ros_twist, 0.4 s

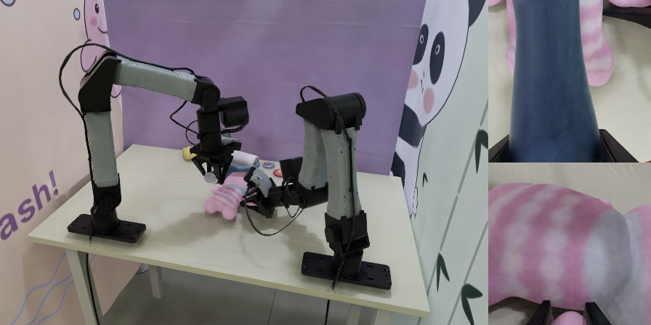R 202 -20 33, 19 89 -41, 96 -8 27, 19. L 151 55 131, 0 -6 -100, -33 -94 6, 44. Camera -698 -236 666, 85 21 -48, 24 -97 1

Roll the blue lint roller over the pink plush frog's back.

right_twist: {linear: {x: 0.000, y: 0.002, z: 0.000}, angular: {x: 0.00, y: 0.00, z: -0.01}}
right_gripper: {position: 0.035}
left_twist: {linear: {x: 0.000, y: 0.017, z: 0.032}, angular: {x: 0.00, y: 0.00, z: 0.01}}
left_gripper: {position: 0.037}
